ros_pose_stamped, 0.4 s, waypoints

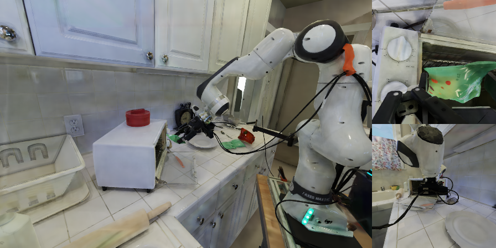R 599 -54 124, 63 47 -62, -60 80 0, 77. Camera 326 628 448, 30 -90 -30, -94 -33 6
pose: {position: {x: 0.5992, y: -0.0545, z: 0.1235}, orientation: {x: -0.282, y: 0.854, z: 0.136, w: 0.416}}
gripper: {position: 0.0772}

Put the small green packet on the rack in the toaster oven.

pose: {position: {x: 0.6274, y: 0.0155, z: 0.1142}, orientation: {x: -0.215, y: 0.863, z: 0.107, w: 0.444}}
gripper: {position: 0.0370}
